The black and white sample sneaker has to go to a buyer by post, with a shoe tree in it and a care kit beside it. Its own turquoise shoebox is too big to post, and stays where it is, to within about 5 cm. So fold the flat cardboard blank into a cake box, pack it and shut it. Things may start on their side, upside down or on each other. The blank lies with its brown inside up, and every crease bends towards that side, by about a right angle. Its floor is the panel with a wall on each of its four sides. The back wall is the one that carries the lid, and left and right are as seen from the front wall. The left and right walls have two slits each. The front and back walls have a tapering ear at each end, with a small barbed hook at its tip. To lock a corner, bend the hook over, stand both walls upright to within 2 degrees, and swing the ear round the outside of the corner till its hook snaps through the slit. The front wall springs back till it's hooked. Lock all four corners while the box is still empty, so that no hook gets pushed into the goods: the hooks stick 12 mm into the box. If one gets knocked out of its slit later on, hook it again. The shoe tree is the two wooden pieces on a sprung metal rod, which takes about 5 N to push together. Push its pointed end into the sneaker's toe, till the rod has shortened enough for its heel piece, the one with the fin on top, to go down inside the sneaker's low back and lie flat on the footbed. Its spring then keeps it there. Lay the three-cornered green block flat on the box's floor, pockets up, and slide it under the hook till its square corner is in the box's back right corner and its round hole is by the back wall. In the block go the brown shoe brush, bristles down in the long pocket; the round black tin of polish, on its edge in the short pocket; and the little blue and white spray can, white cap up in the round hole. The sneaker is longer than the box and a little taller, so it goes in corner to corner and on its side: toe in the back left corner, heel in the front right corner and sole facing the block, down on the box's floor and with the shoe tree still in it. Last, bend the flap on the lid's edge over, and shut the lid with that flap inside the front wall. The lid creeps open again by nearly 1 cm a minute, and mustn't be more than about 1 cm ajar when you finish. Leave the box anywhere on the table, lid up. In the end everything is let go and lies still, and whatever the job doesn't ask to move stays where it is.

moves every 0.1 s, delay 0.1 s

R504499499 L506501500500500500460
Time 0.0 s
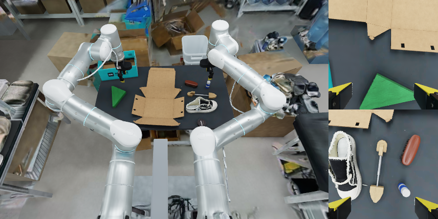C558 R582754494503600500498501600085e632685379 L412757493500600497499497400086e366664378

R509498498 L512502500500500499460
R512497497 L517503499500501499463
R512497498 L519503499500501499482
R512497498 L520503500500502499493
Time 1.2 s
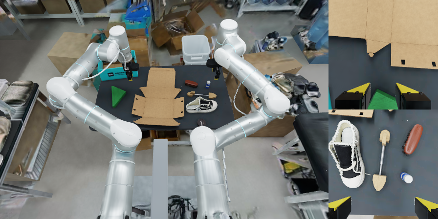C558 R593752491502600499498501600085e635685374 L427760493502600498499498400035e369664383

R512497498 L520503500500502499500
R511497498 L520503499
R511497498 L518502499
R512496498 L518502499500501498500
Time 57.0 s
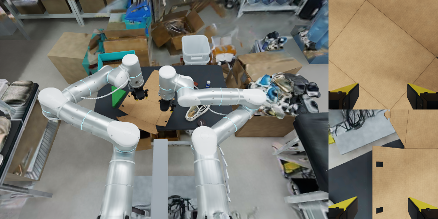C558 R499783431499600500408499539068e623707397 L448783459503600503403504474068e360671370

L482501506500506501500
L483501506500506501500
L483500505500506500500
L483500505500506500500
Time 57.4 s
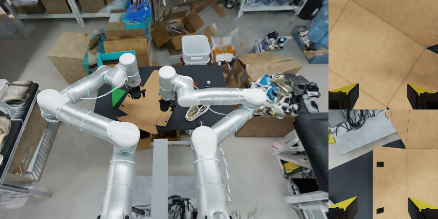C558 R499784431500600500408500539068e623706398 L442783461502600502401503485068e359672368

L482500505500506501500
L483501506500506501500
L483501506500506501500
L482501505500506501500
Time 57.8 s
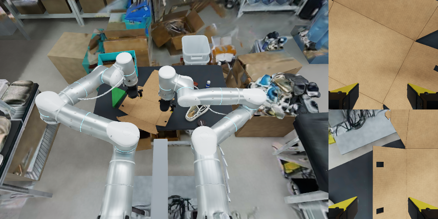C558 R499783431499600500408499539068e623706398 L436783462502600502400502496068e357672366

L483500505500506500500
L483500505500507500500
Re499494501 L482500505500506501500
Re499493501 L483500505500506501500
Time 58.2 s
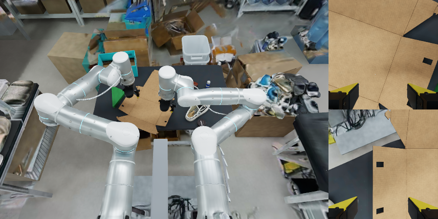C558 R499783431499600500408499539068e623706398 L430783463501600501400501508068e356673364

L483501505500506501500
L483501505500506500500
L484501505500506500500
L485500505500504501500
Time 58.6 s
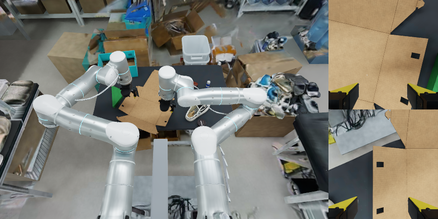C558 R499784431500600500408500539068e623705398 L425783464501600501402501519068e356674362

L487500504500504501500
L489500504500504500500
L490500503500502500500
L491501503500502500500
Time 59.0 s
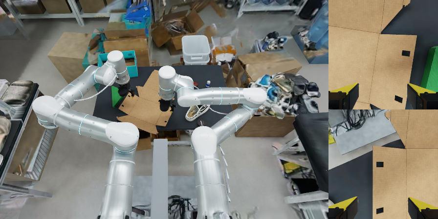C558 R499783431499600500408499539068e623705398 L420783466501600501403500526068e355675361

L492501503500503501500
L491501502500503501500
L492500502
Re499494501 L492500502500502500500
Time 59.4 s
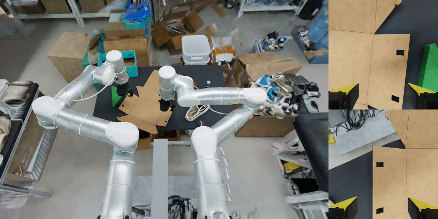C558 R499783431499600500408499539068e623704398 L418783466500600501405500530068e355675360

Re499493501 L493500502
L494501502500501500500
L494501502500502500500
L494501502
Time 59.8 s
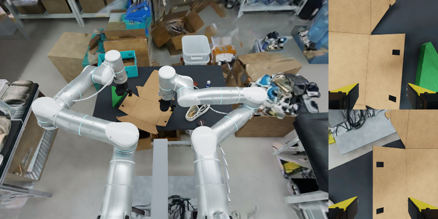C558 R499784431500600500408500539068e623703398 L416783467500600501406500533068e355675360

L494500502499501501500
L495500502
L496500503500501500500
L498500502
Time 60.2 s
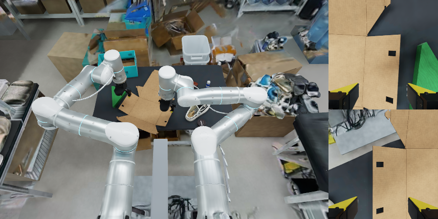C558 R499783431499600500408499539068e623703398 L414783467500600500406500535068e355675360

L497500502500501500500
L496500502500502500500
L496500502
L496500502500501500500
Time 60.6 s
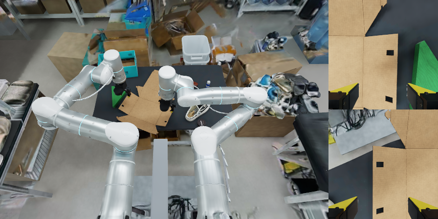C558 R499783431499600500408499539068e623703398 L413783467500600500407500538068e355675360

Re499494501 L495500502
Re499494501 L496501501
L497501501
L498501501
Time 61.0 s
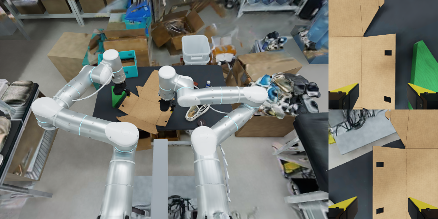C558 R499784431499600500408499539068e623701397 L412783467500600500408500539068e355676360

L498500501
L498500501
hold
hold
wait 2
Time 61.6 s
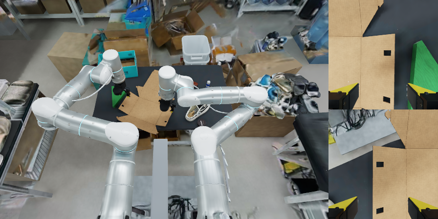C558 R499783431499600500408499539068e623701397 L412784468500600500408500538068e354676360

hold
R500506500 L500506500
R500512500 L500512500500501500500
R502518497 L501516499
R501519495 L502517499
R501519495 L502517500
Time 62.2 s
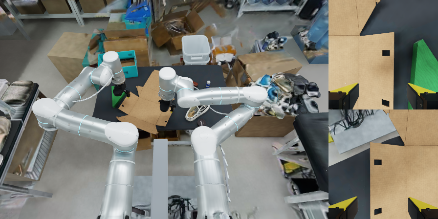C558 R499787432499600501408499539068e623702397 L411788468500600500408500539068e354678360

R501518496 L502517500
R501513495 L502511499
R501513495e498495503 L502511499
R499514497e497495503 L502513500
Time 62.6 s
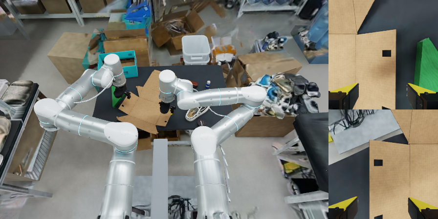C558 R499792432499600501408499539068e623702398 L411793468500600500408500539068e353681361

R502518496 L502516499
R501519495 L502517499
R502519495 L502516499
R502519495 L502516499
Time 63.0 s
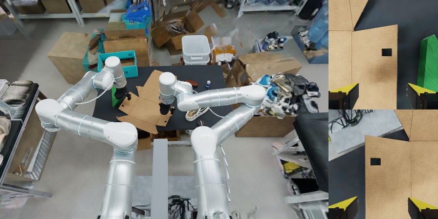C558 R499798432499600501408498540068e622701398 L411798468500600500408500539068e353684362

R501516495 L502514499
R501516494 L502514499
R500517495e495495506 L502515500
R500518495e495495507 L502517500
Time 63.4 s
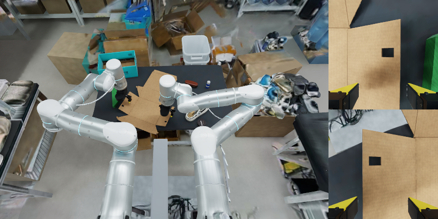C558 R499803432499600501408498540068e622701399 L411803468500600500408500539068e353686363

R502515496 L502513499
R501509497499500499486 L501507499500500500484
R501505498499500499486 L501502500500500500484
R501502499500500499492 L502501500500500500491
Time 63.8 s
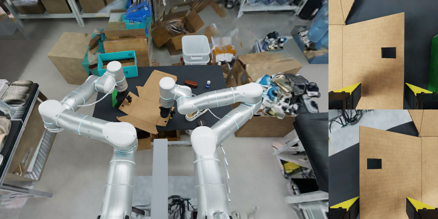C558 R499807431499600500408499539059e621700400 L411807468500600500408500539057e353688364

R501502499
hold
R500501498
R501497498500500500487 L502496500500500500488
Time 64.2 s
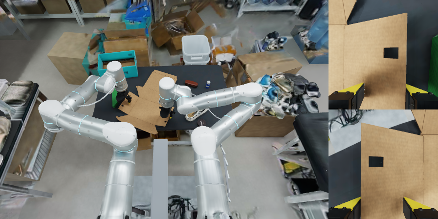C558 R499808431500600500408500539054e620700401 L411807468500600500408500539052e353688364

R500492499500500500487 L501492500500500500489
R498487500500500500484 L502488499500501500481
R495484502501500501490 L504486499500500500485
R491483504501500501486 L507485498500500500482
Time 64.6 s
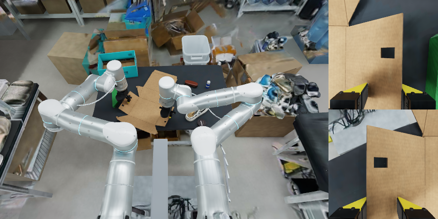C558 R500805430501600499408501540037e620700401 L411805468499600500408499539040e353687364

R490484505501499501490e495493505 L510485496500501500487
R490487506501499501494e495493505 L509488497500501499492
R488487507501500501490 L512490495500501499489
R487487507501500501491 L514490494500500499491
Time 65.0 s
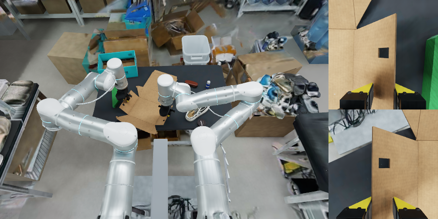C558 R498801431501600499408502540026e619698402 L413800467499600500408499539026e353684363

R486487508501500502494 L515490493500501499494
R485489508501500502491 L515491493500501499491
R485490508501500501492 L515492493500501500492
R485490507501500501495 L515492493500501500495
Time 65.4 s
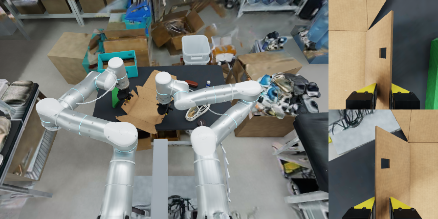C558 R494798433501600499408501540017e617698405 L417797466499600501408499538016e354682363

R484491507 L516493493
R483492508e488497511 L517494493
R483493508e487497512 L518495493
R488495506 L514496495
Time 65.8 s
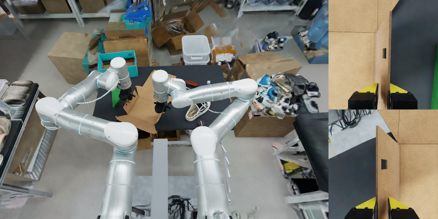C558 R490796434501600500408501540015e613698408 L421795464499600501408499538014e354681363

R489496506 L514497495
R487497507 L516497494
R489497506 L514497494
R492498504499500498486 L510498496501501503487
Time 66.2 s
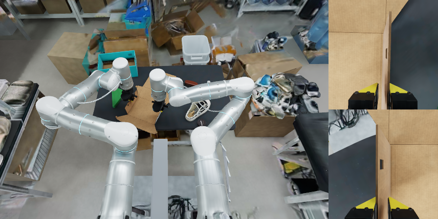C558 R486795436500600500408500540015e610699411 L425795462499600501408499538014e354680364

R495499503498500495486 L507498498503501507487
R494499503499500497500 L509498498502502505500
R497499502 L507498498
L504498500
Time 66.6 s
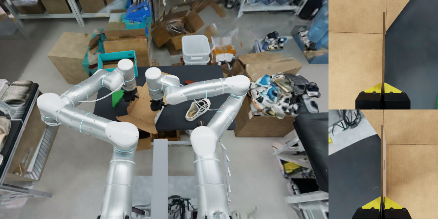C558 R483794437504600498408505539003e605699415 L427795461493600503408492539003e356677366

L503498500
R502499503500499500500 L503498501
R503499505 L504497501500499500499
R505499510500497500498 L505497503500497500499
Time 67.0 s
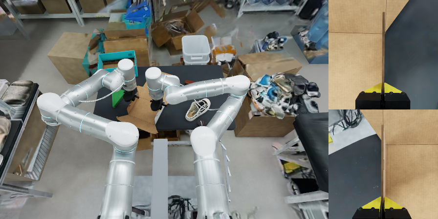C558 R483794438504600498408505538003e605699415 L427794461493600503408492538002e356677367

R507499513500496500498 L505498504500496500499
R507499512500497500498 L505498505501496500499
R507499512500497500498 L504498505500496500499
R508500513500496500499 L504498505500496500499
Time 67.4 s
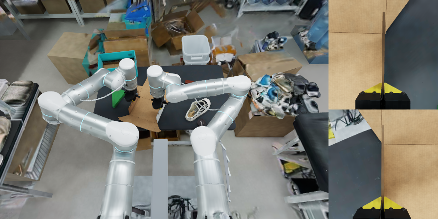C558 R486794442505600499406505533002e606699414 L429794461492600502406492533002e357676369

R508500514500496500499 L505498506500496500499
R508501513500497500498 L504498506501496500499
R507501513500497500498 L504499506501496500499
R507501512500497500499 L504499506500496500499
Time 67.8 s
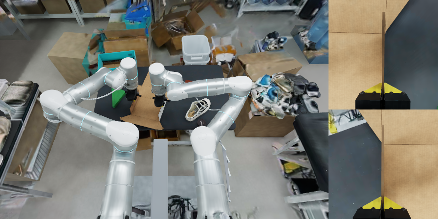C558 R488793447505600499404505527002e607698413 L431794463492600502404492527002e358676371

R506500512500497500499 L504498506500497500499
R506500510500497500499 L503498505500497500499
R505500509 L503498504501497500499
R503501506500499500499 L502499503
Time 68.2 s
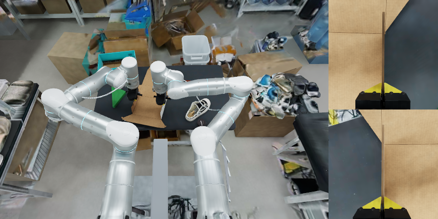C558 R491793451505600499403505522002e608698413 L432794464492600501403492522002e359676373

R503501506500498500499 L501499503500499500499
R504501506 L502499503500498500499
R504500507500499500498 L502499504
R504500507500498500499 L502498504500498500499
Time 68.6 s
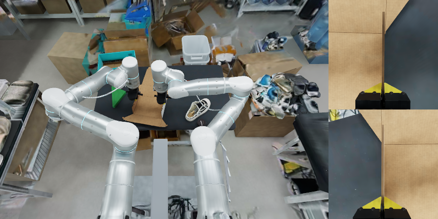C558 R492794453505600499402505519002e608698413 L433794465492600501402492520002e359676374

R503500506 L501498503
R503500505500499500499 L501499503500498500499
R503501505 L501499502
R503501504500499500499 L501499503
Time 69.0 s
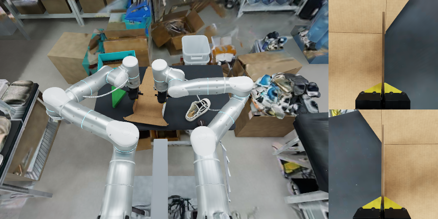C558 R493794456505600499402505517002e608698412 L434794465492600501402492517002e360676375

R503501504 L501499502501499500499
R502500504 L501499502
R502500503500499500499 L500499502500499500499
R502501503
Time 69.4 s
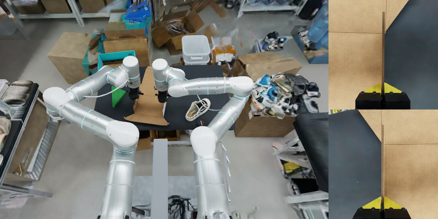C558 R493794457505600499401505516002e608698412 L434794466493600501402493516002e360676375

R502501503 L500499502500499500499
R502501504500499501499 L501499502
R503501504 L501499502500498500499
R503500503 L501500502
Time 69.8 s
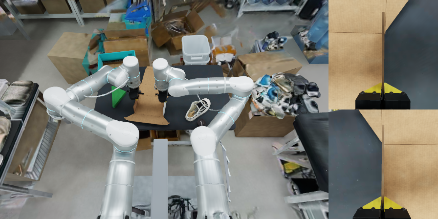C558 R494794458505600499401505514002e609698412 L435794466493600501401493515002e360676376

R502500503500499500499
R501500503 L500500501
R501500503 L500500501
R502501503 L500500501500498501499
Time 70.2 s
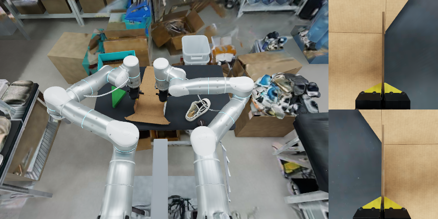C558 R494794459504600499401505513002e609698412 L435794466493600501401493514002e360676376

R502501503 L500500501
R501501501
hold
hold
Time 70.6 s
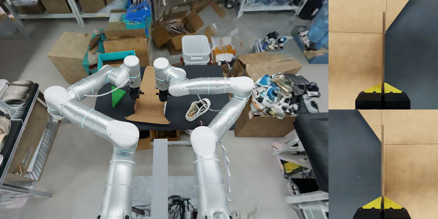C558 R494794459504600499401505513002e609698412 L435794466492600501401492513003e361676377

hold
L500495500500500500525
L500490500500500500525
L501485499500499499516
L502484498501498499500
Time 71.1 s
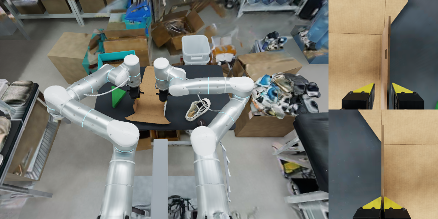C558 R495794459504600499401504513002e609698412 L435792467492600500401492512025e361675377

L502484497501497500500
L503484495
L503484496500498499500
L503490491501492499540
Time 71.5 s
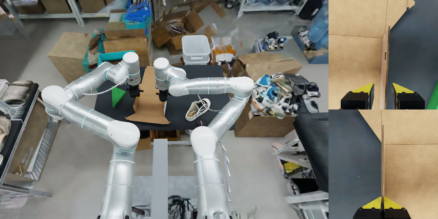C558 R495794459504600499401504513002e609698412 L435786466492600500401492508026e361672374

L503496487501486499540
L504499486501490499528
L503501486501491499509
L503502484500488499500
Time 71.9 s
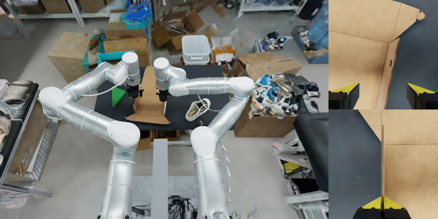C558 R495794459504600499401504513002e609698412 L436784462493600501401493492067e360671371

L502503484500489499500
L503502484500489499500
L503503482500487499500
L503503484500490499500
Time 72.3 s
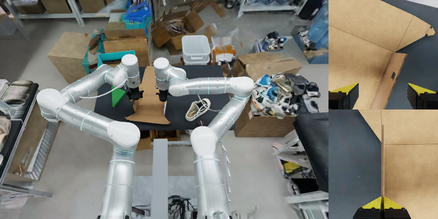C558 R495794459504600499401504513002e609698412 L437784458493600501403494476068e359670368

L503503484500490499500
L503502483500487499500
L503502484500489499500
L503502484500489499500
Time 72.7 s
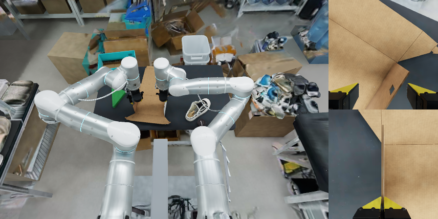C558 R495794459504600499401504513002e609698412 L437785453494600500410495456068e358669365

L503503482500487499500
L503503483500490499500
L503503483500490499500
L503502483500487499500
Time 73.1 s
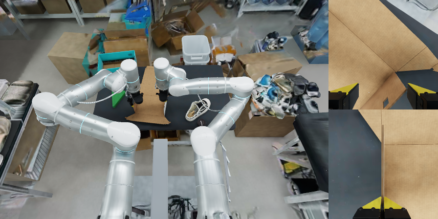C558 R495794459504600499401504513002e609698412 L438786448495600500418496443068e358669362

L503502484500489499500
L503502484500489499500
L503503482500487499500
L503503484500490499500
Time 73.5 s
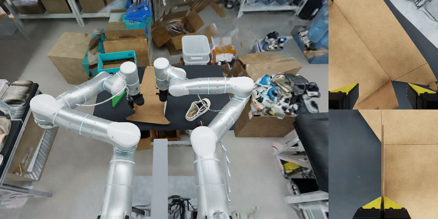C558 R495794459504600499401504513002e609698412 L439786443497600500432498427068e357668358

L502503484500490499500
L502502483500487499500
L502502484500489499500
L503502485500491499500
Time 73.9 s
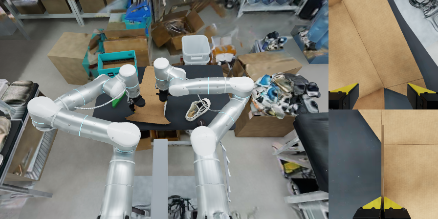C558 R495794459504600499401504513002e609698412 L440787439498600500445499417068e356667354

L503502486499490500500
L502502486499491500500
L503502488500493499500
L503502488500493499500
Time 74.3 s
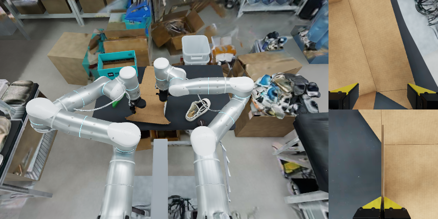C558 R495794459504600499401504513002e609698412 L440787434498600500459499409068e356666352

L502502489500493499500
L502502490500494499500
L502502490499495500500
L502501491499496500500
